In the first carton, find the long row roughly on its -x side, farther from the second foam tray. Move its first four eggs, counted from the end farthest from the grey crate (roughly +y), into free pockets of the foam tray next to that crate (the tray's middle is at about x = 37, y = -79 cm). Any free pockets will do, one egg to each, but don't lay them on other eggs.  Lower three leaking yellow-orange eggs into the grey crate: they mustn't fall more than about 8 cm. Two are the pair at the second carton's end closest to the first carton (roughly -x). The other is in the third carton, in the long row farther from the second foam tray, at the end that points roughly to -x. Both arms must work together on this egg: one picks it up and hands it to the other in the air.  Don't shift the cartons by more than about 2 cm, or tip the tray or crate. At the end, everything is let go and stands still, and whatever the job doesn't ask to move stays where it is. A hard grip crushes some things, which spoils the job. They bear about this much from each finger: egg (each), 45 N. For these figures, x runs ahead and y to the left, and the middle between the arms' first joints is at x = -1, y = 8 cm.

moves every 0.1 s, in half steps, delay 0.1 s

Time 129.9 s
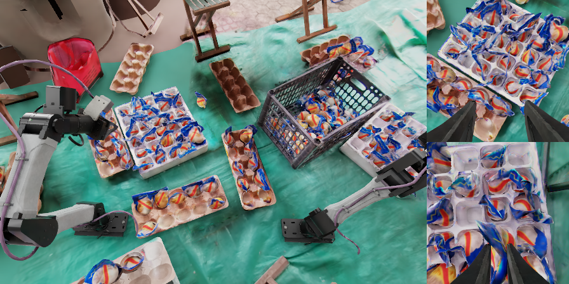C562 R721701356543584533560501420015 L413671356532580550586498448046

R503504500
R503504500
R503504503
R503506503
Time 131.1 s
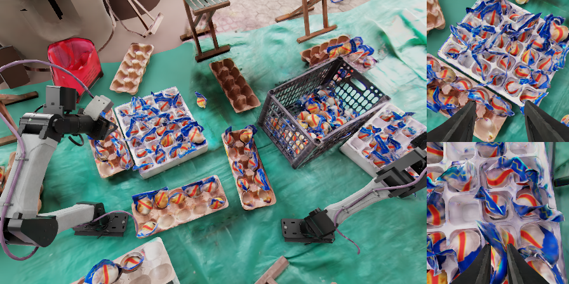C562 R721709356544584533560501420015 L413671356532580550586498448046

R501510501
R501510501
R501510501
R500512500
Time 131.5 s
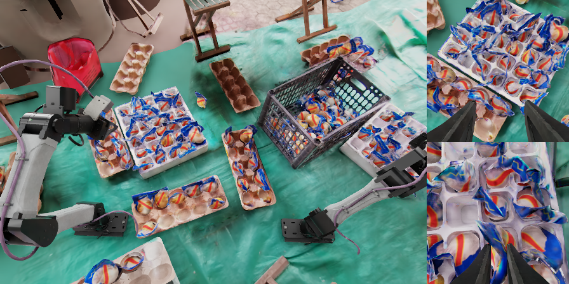C562 R721711356544583534560500420015 L413671356532580550586498448046

R500516500
R499516499
R499516499
R497518497
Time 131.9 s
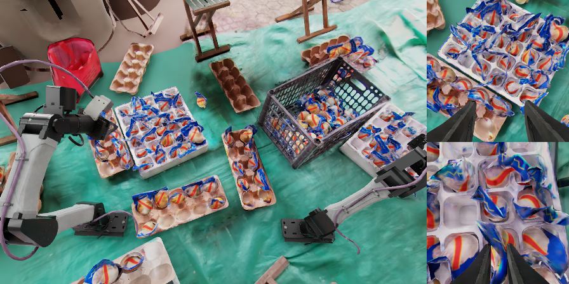C562 R721713356545582534560500420015 L413671356532580550586498448046

R496522499
R496522499
R496522499
R497522497
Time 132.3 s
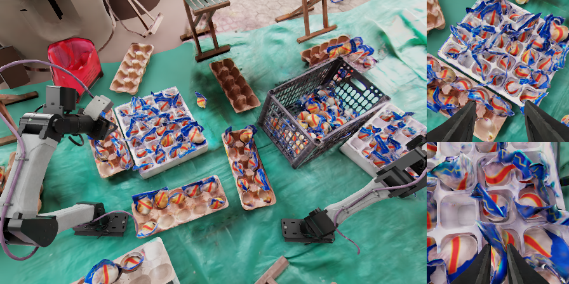C562 R721715356546582535560500420015 L413671356532580550586498448046

R497526497
R497526497
R496528499
R496530499
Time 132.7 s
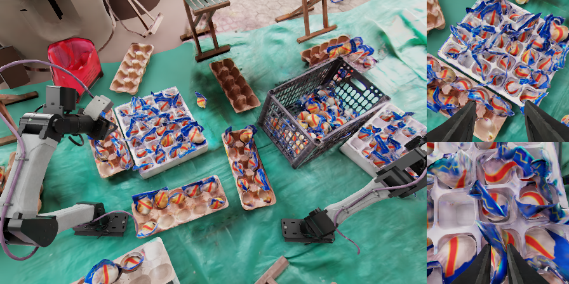C562 R721717356546582535560500420015 L413671356532580550586498448046

R497532497
R497532497
R497528497
R496524499
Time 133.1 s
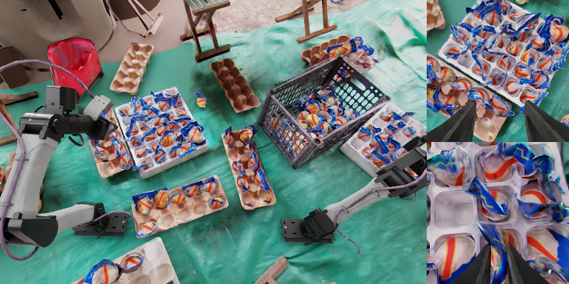C562 R721719356546581535560500420015 L413671356532580550586498448046

R496522499
R496522499
R497522497
R497522497
R496522499
R496520499
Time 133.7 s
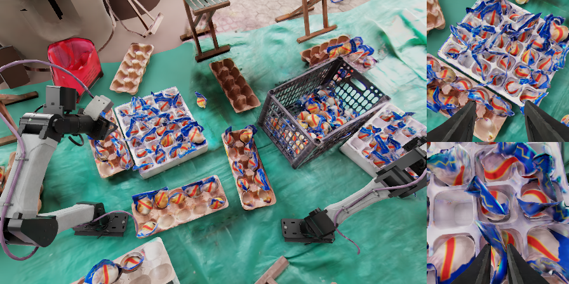C562 R721719356546581535560500420015 L413671356532580550586498448046

R496520499
R497518497
R497518497
R497518497
R496516499
R496516499
R496516499
R497514497
R497514497
R497514497
R506496500500500500514
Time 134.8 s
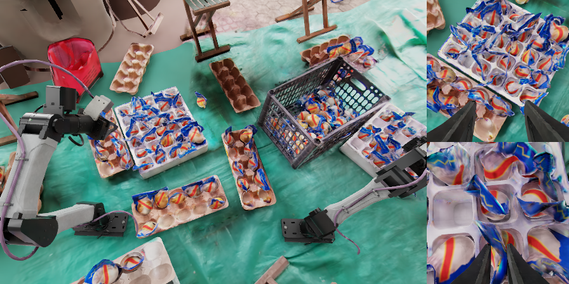C562 R721720356546581535560500420015 L413671356532580550586498448046

R513476502503500494508
R513472502503500494511
R514452503506502489505
R515444504507502487505
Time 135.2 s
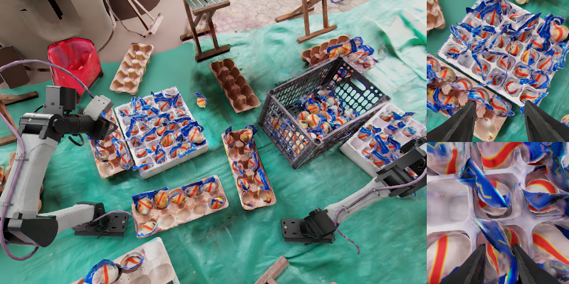C562 R721724356544583534560501420026 L413671356532580550586498448046

R515444504507500487500
R515444504507500487500
R515444504507500487500
R508410503506498489500
R500376503506496489500
R470348498504490490500
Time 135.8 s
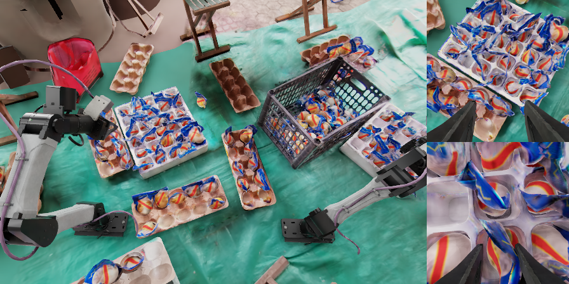C562 R721722356544583534560500420030 L413671356532580550586498448046

R439340492503484494500
R404360487497476500500
R384388484496470504500
R380424486493468507506
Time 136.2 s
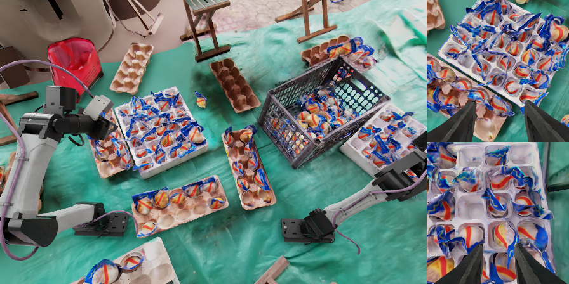C562 R716699354547580537564498423030 L413671356532580550586498448046

R377456491491466511506
R386474494490468513500
R388482494490468513500
R387480493491468511500
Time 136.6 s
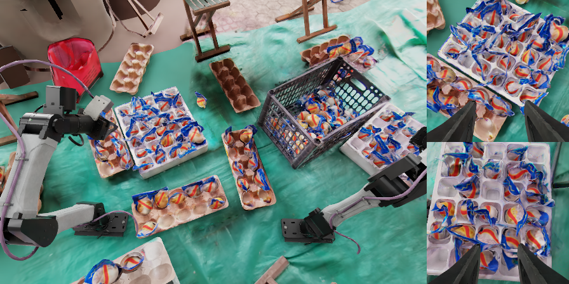C562 R701689352540582541574497432036 L413671356532580550586498448046

R387474490493470510500
R387472490494470508500
R387474490494470508500
R387480490494468508500
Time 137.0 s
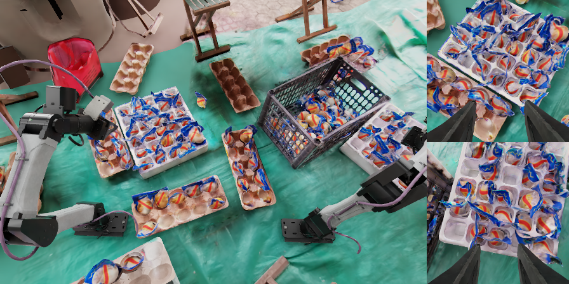C562 R687685350533584542581497442036 L413671356532580550586498448046

R386486489493468507506
R384488487491468508506
R386488486491470508500
R388488486491470508500
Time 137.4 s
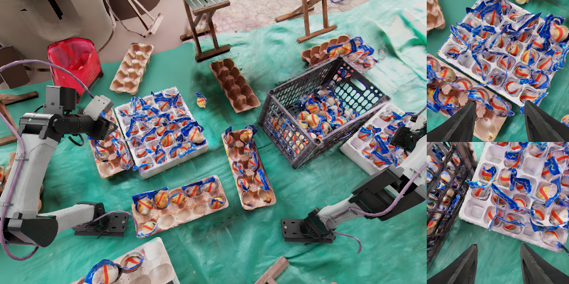C562 R673681348526586544588496453041 L413671356532580550586498448046

R386490483491468508500
R387492481491468508500
R386494480491468508500
R386494480491468508500
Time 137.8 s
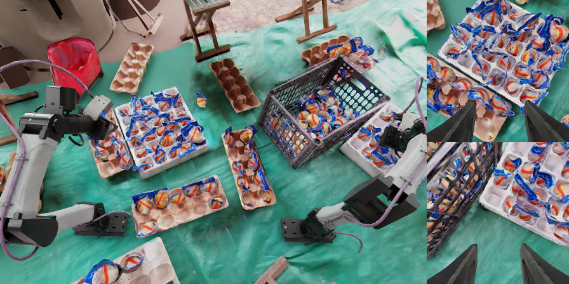C562 R659678347520587544594495466041 L413671356532580550586498448046

R387496479491470508500
R387498479491470508506
R387500476490470507506
R390500473490470507500
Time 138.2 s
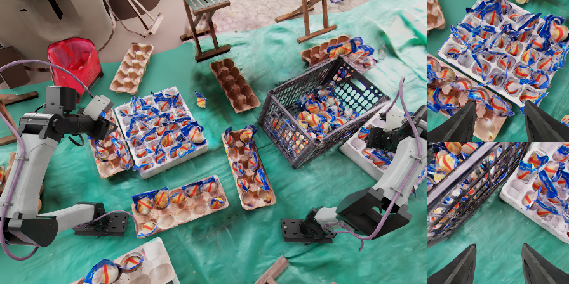C562 R644675345513588545598495480045 L413671356532580550586498448046

R391502472489468506500
R396504470489470506500
R397506469487470504500
R400508466487470504500
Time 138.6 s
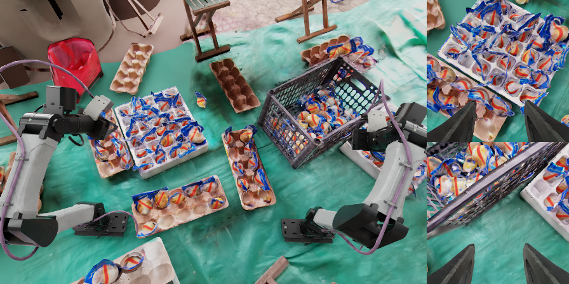C562 R628673344506589545600495497047 L413671356532580550586498448046

R401508465486472503500
R404510465487474501500
R404510465487474501500
R407512462487474501500
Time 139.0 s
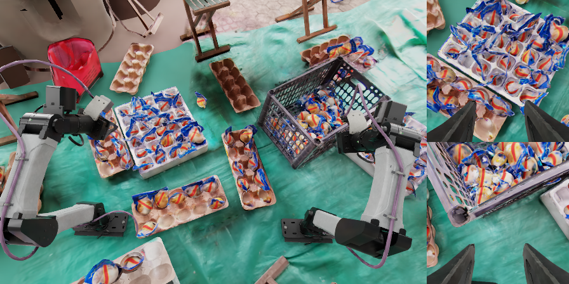C562 R613672342498590543599494516047 L413671356532580550586498448046

R411512463489476500500
R413516462489476500500
R414518463489476500500
R418518465490476498500
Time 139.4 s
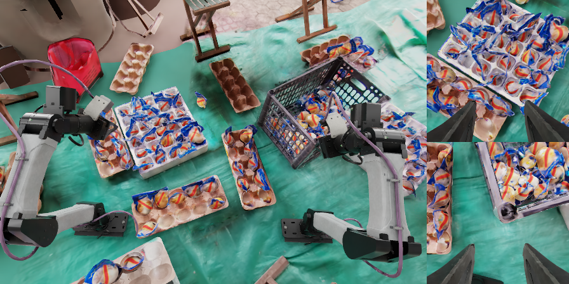C562 R597672339491591540594494533047 L413671356532580550586498448046

R421518465490476498500
R421520465493478498500
R424520465494478497500
R424522465496478499500
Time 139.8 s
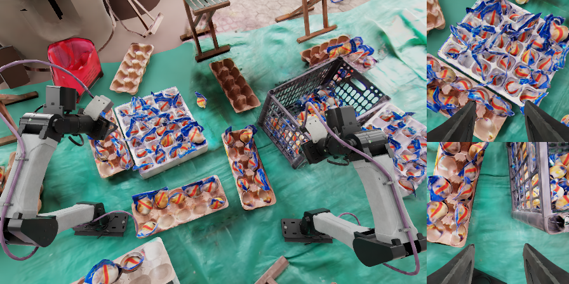C562 R582674335485592536586495550047 L413671356532580550586498448046

R425520469499480499500
R425520472500480500500
R425520472503482500500
R424522473503482500500
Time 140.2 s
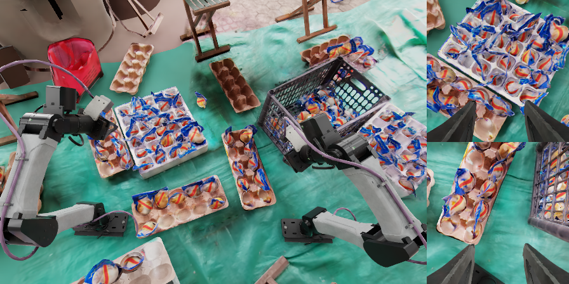C562 R568677330479592532576495564047 L413671356532580550586498448046

R423522475503482500500
R423524478501482501500
R421526479501482501500
R423528478501482501500
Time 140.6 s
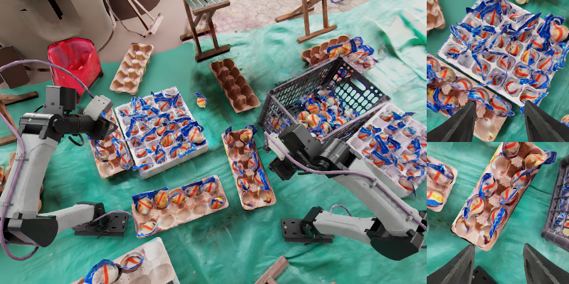C562 R555679325474592530566495575047 L413671356532580550586498448046

R420526475503480500500
R417526475504480501500
R417526475504480501500
R417528475503482503500
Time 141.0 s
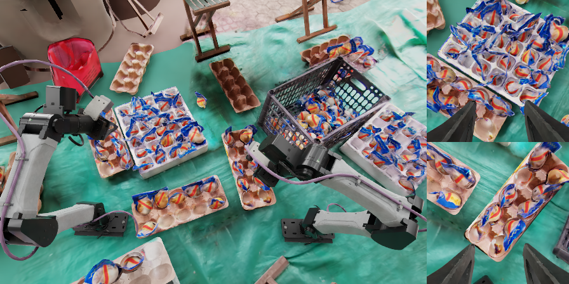C562 R542682320469591526555494583047 L413671356532580550586498448046

R418526473503480503500
R418526473503480503500
R417526472503480503500
R414524472504478504500
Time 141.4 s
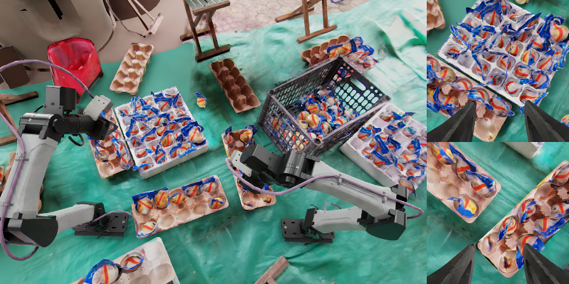C562 R531686316466591523545494589047 L413671356532580550586498448046

R413520471504478507500
R410516470504476507500
R408512469504474510500
R406510469504474510500
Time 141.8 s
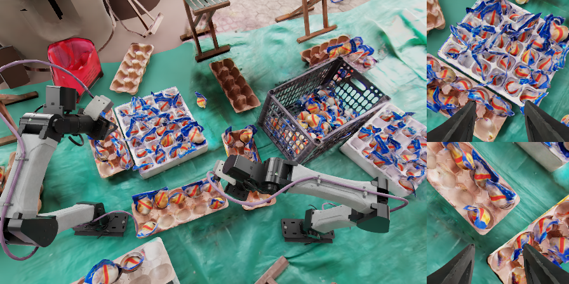C562 R519691311463591519535494594047 L413671356532580550586498448046

R404510465504472510500
R403510460504472510500
R404510459501470510500
R404512459501470510500
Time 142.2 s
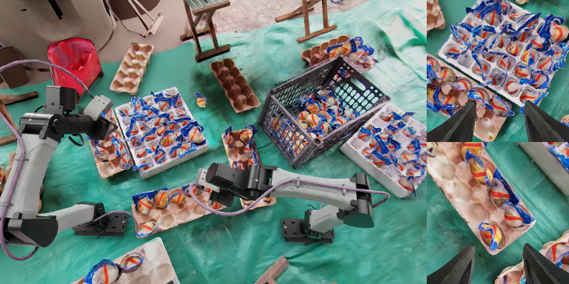C562 R504695306459590516522493597047 L413671356532580550586498448046

R404512459501470510500
R406512458500470508500
R407514453500470508500
R407514453498470510500
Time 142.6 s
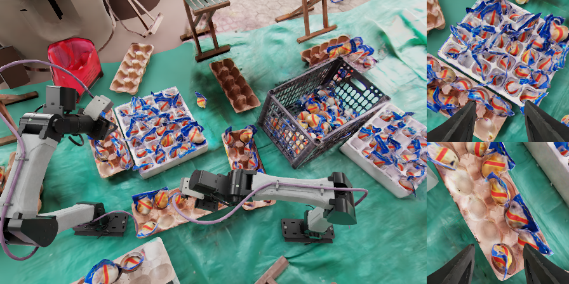C562 R490699302455589511509493599047 L413671356532580550586498448046

R409516452498470510500
R409518452498470507500
R407518451498468507500
R412520449498468507500
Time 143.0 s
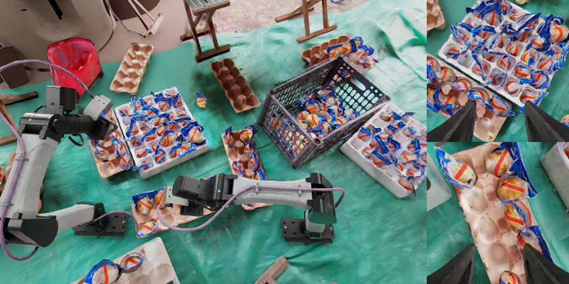C562 R477702297451587505497493600047 L413671356532580550586498448046

R413522448498468507500
R414522446498468507500
R419520448497470506500
R441516457497476506500
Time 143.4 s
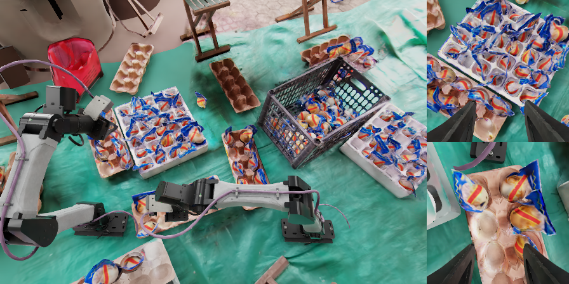C562 R463705292448586498484493598047 L413671356532580550586498448046

R454516461497478503500
R462516464496480501500
R459516464496482501500
R471522464497484497500
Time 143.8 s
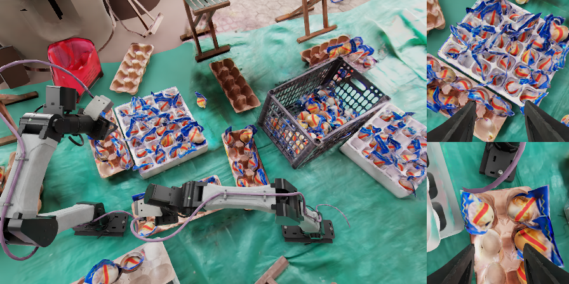C562 R455706289446584494477492597047 L413671356532580550586498448046

R479524464499484496500
R485522467499486496500
R488520470496488496500
R488520473496488496500
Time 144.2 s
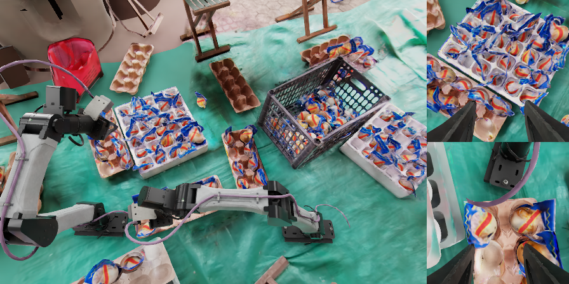C562 R450708286445583491472492596047 L413671356532580550586498448046

R486520472496488496500
R488522473497488494500
R493522473497490494500
R500520475497492494500
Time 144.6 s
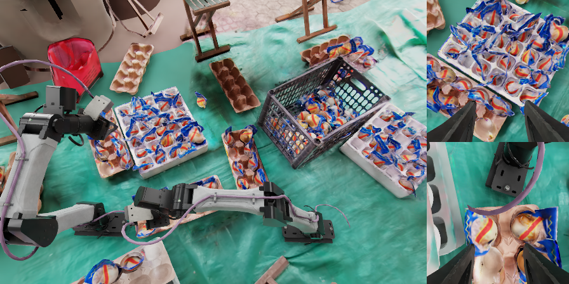C562 R447708286444582489470492595047 L413671356532580550586498448046

R505520476497492494500
R503518477497492494500
R505518479497494494500
R505518479497494494500
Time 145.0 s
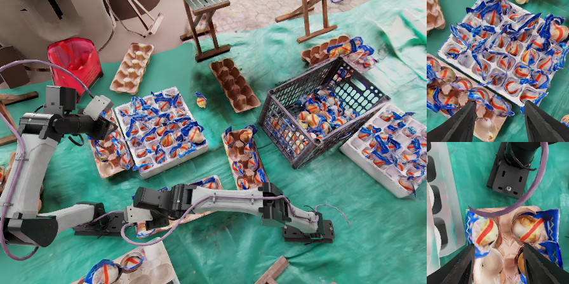C562 R447708285445583489469492595047 L413671356532580550586498448046

R504516482497494494500
R502512487
R501506496
hold
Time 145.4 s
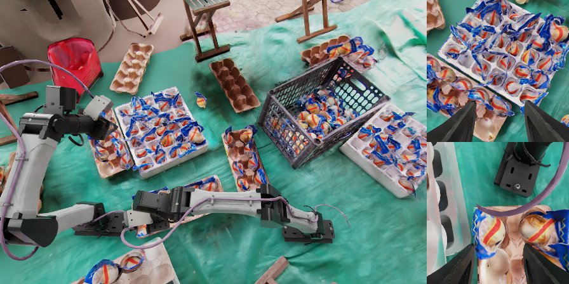C562 R447711282447584486466494594047 L413671356532580550586498448046

R500496503
R500496503
R500496503
R500496503
R500496503
R500496503
R500496503
R500496503
R499496501
R499496501
R499496501
R499496501
R499496501
R499496501
R499496501
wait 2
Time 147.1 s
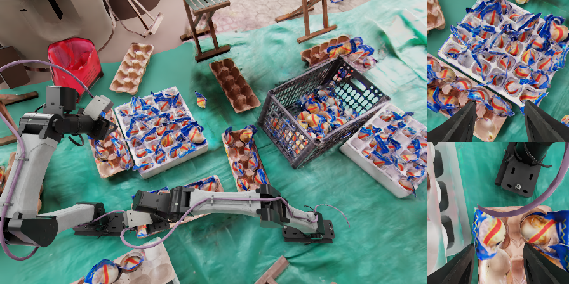C562 R447711282447584486466494594047 L413671356532580550586498448046

hold
hold
R500506497497496503506
R500512494494492506506
R500518492490488507500
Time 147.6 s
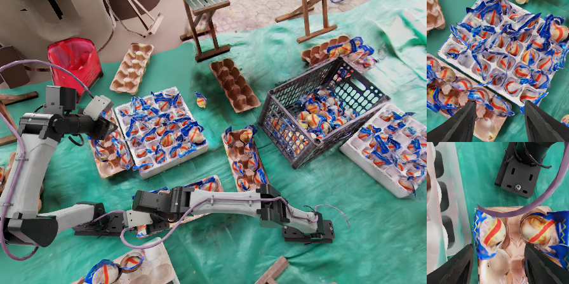C562 R447711282447584485465495594051 L413671356532580550586498448046

R499514487487484510500
R493498490487482515500
R490490493487482518500
R490484493490486515500
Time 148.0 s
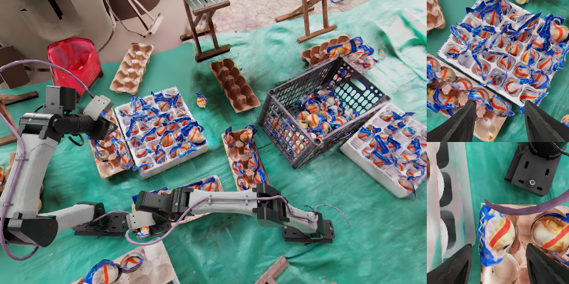C562 R448717280449583477460500591052 L413671356532580550586498448046

R492482491490486515506
R492484489488484517506
R494492489487482515500
R497494491490486513500
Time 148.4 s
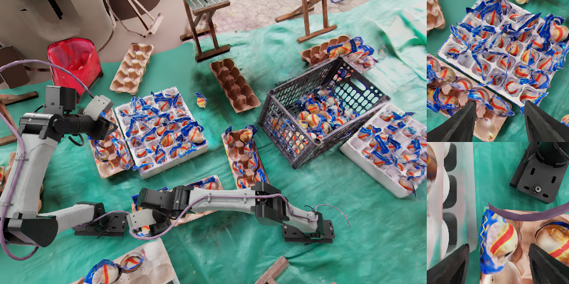C562 R447718280447580471455502589058 L413671356532580550586498448046

R496492493493488513500
R497498491493490510500
R497504491494492508500
R497508494496494507500
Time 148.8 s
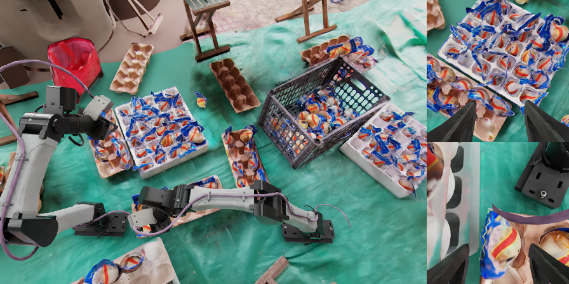C562 R446719279446576465450504586058 L413671356532580550586498448046

R496514496497494506500
R497516497496494504500
R497522497497496503500
R499530499
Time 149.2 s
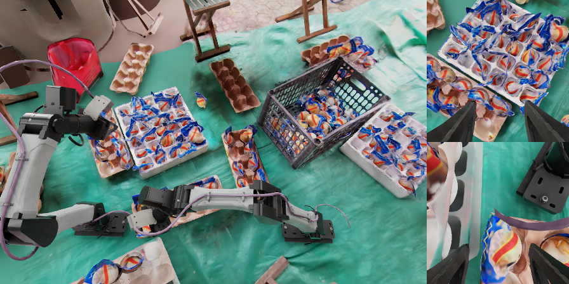C562 R445719278444574463448503585058 L413671356532580550586498448046

R499538499
R500544497
R500548497
R503548497
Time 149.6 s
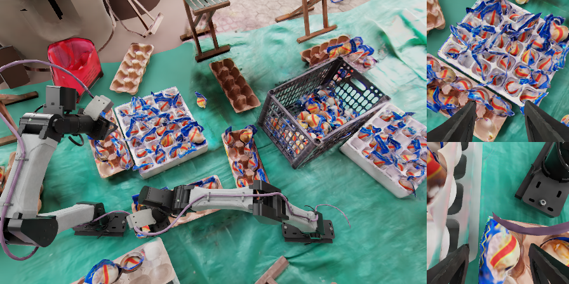C562 R444719278443573463448502585058 L413671356532580550586498448046

R506542497
R506536497
R506534497
R506532497
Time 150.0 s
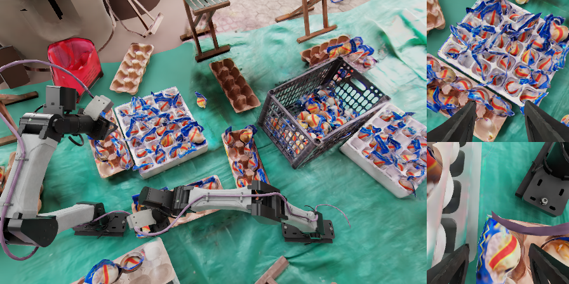C562 R444721278443573463448502585058 L413671356532580550586498448046

R506532497
R506530497
R503520497
R501508499
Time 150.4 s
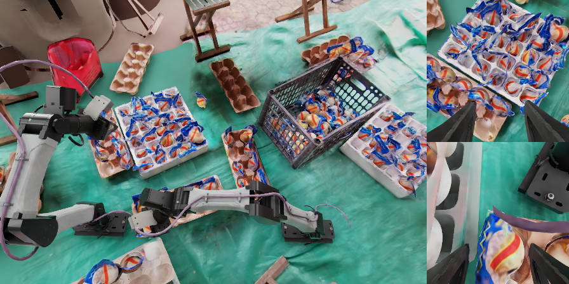C562 R445724277445574462448504585058 L413671356532580550586498448046

hold
R499496501
R499496501
R500496500
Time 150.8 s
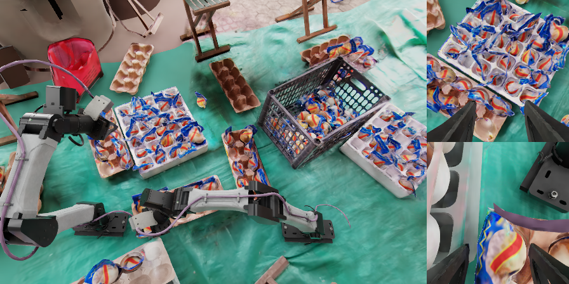C562 R445725277445574462447504585058 L413671356532580550586498448046

R500496500
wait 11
R497500506500500500495
R494504508500500500495
R493506510500500500489
R491504511500500500489
R490502510500500500489
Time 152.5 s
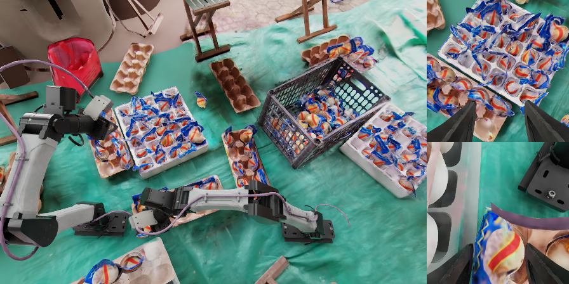C562 R445725278444574462448504585047 L413671356532580550586498448046

R493504507499498499489
R496508504499498499489
R497512503499498499489
R499512501500498497489
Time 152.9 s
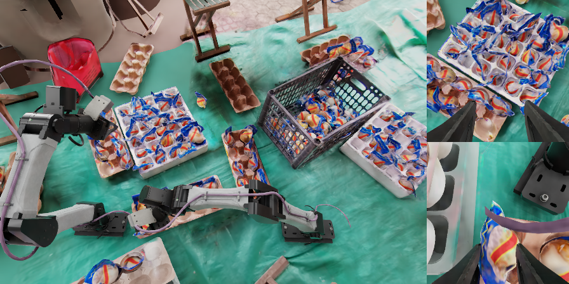C562 R444724279443573462448504585031 L413671356532580550586498448046

R499512499500498497489
R499514499500498497489
R500514500500500497490
R503512500499500496492
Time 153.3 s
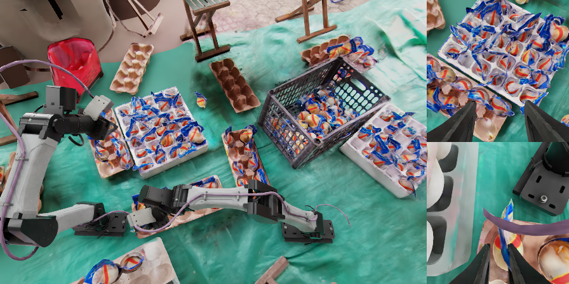C562 R443724279443573462447503585015 L413671356532580550586498448046

R504512499499500496494
R504512499
R506512497
R506512497
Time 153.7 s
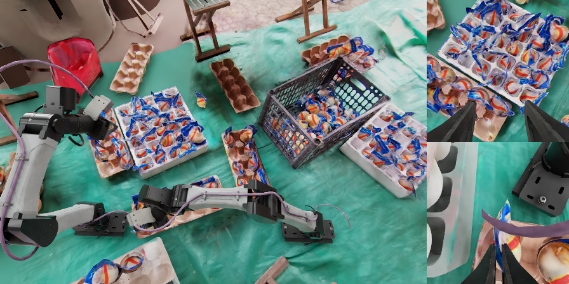C562 R443724280443573462447503585005 L413671356532580550586498448046

R506512497
R507512499
R506512500
R506510500
R504510499
R504510499
R503510500
R503510500
R503508500
R503508500
R503508503
R503508503
R504508501
R484466501501500513500
R466426502501498530500
R467402504501498527500
R469380502501498527500
R469352500501498527500
R469358500501498527500
R473350501501498527500
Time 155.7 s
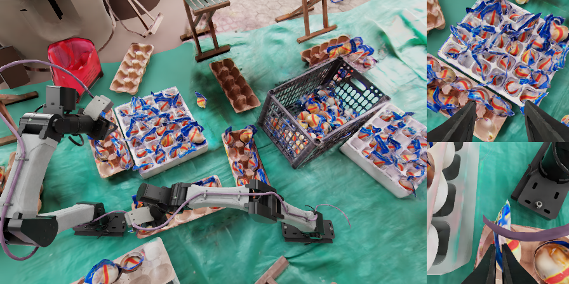C562 R442720280443573461447504585005 L413671356532580550586498448046

R503342511501504521500
R529324522501510521500
R527342522501510521500
R514342520502508528500
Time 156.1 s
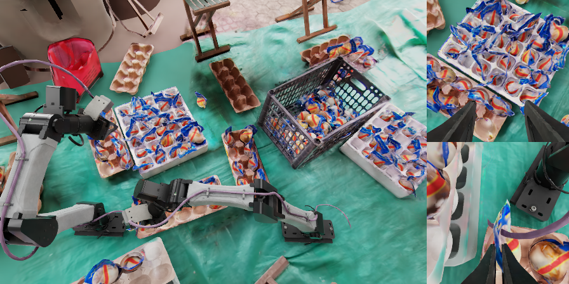C562 R444712280444574462448505585005 L413671356532580550586498448046

R493354515504506533500
R512364521504510530500
R536362532505516526500
R529358530505514528500
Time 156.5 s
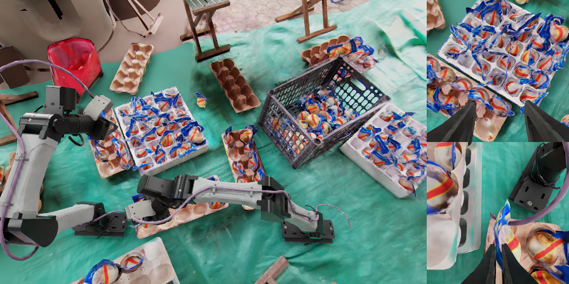C562 R448707282445575463451506587005 L413671356532580550586498448046

R502346525507512538500
R484358515507506538500
R507368521507510533500
R514376523507512530500
